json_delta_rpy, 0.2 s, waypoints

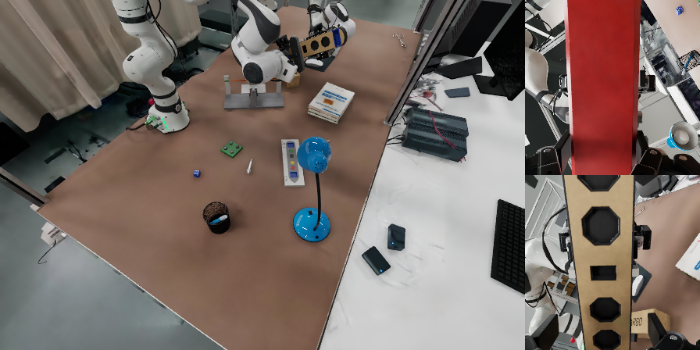R 489 -201 336, 1 97 -25, 49 -22 -84, 89. L 550 -159 360, -22 -97 11, 49 -21 -84, 65. Camera 856 -1152 849, -28 52 -81, 88 47 -1

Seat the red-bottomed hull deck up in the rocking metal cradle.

{"right": {"position": {"x": 1.3, "y": 26.4, "z": -6.5}, "rotation": {"roll": -0.2, "pitch": 0.0, "yaw": 0.3}}, "left": {"rotation": {"roll": 0.0, "pitch": -0.1, "yaw": 0.0}, "grip": 0.28}}
